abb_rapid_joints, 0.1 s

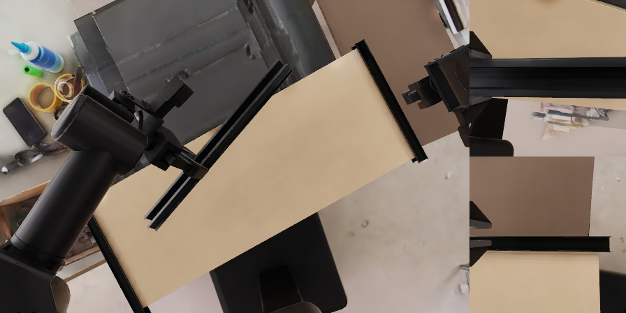R joints -134 -56 152 -85 55 -69 10, 400 -442 105, 0 -2 -100, -16 99 -2, 13. L joints 78 159 70 -73 72 67 -78, 407 59 156, -60 -44 -67, -63 -25 73, 37. Camera 401 -39 910, 0 2 -100, -33 -94 -2
T_ROB_R: MoveAbsJ [-134.2,-55.8,151.6,-84.8,54.6,-69.4,10.0], vmax, fine, tool0;
T_ROB_R: g_MoveTo 13.0;
T_ROB_L: MoveAbsJ [77.9,158.6,69.9,-73.4,72.2,66.7,-78.4], vmax, fine, tool0;
T_ROB_L: g_MoveTo 36.9;

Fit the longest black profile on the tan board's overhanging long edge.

T_ROB_R: MoveAbsJ [-134.4,-54.3,150.0,-87.9,56.7,-69.0,10.4], vmax, fine, tool0;
T_ROB_R: g_MoveTo 14.2;
T_ROB_L: MoveAbsJ [77.9,158.6,69.8,-73.4,72.2,66.6,-78.4], vmax, fine, tool0;
T_ROB_L: g_MoveTo 0.0;
